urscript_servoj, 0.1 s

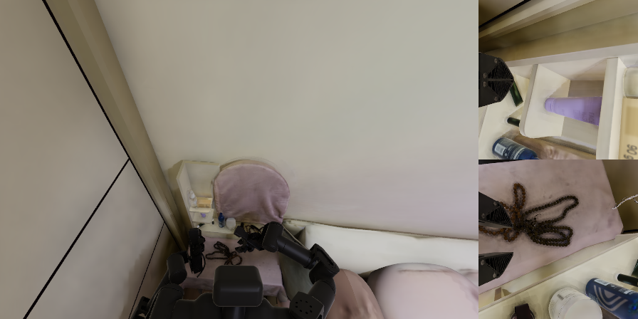R joints -53 -39 61 -121 -62 75 2, 389 -6 128, 16 46 -88, 94 -33 0, 33. L joints 11 29 -4 -149 72 51 75, 411 243 228, 81 23 -54, 27 -96 1, 0. Camera -56 3 1339, 69 3 -72, 8 -100 4
servoj([-0.9273, -0.6851, 1.0561, -2.1034, -1.0844, 1.3172, 0.0341]) # right
rq_move(177) # right
servoj([0.1979, 0.5000, -0.0642, -2.6010, 1.2630, 0.8940, 1.3167]) # left
rq_move(255) # left

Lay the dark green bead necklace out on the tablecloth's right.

servoj([-0.9680, -0.5965, 1.1355, -2.0266, -1.0592, 1.2869, 0.0301]) # right
rq_move(175) # right
servoj([0.2018, 0.5001, -0.0619, -2.6004, 1.2644, 0.8943, 1.3159]) # left
